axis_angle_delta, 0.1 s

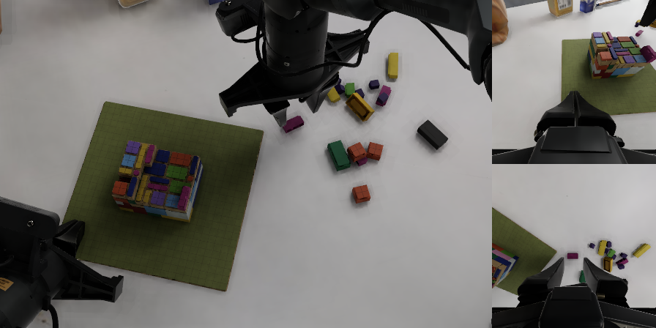R 337 -134 40, -6 -2 -100, 19 -98 1, 34. L 270 133 13, 62 -40 -68, -54 -84 0, 0. Camera 8 -3 688, 39 -9 -92, -27 -96 -2

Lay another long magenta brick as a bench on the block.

right position: 0.2 0.4 -1.4; rotation: -0.02 0.03 1.00 0.9; gripper: 3.5
left position: -0.3 0.2 -0.5; rotation: 0.47 0.88 0.06 1.8
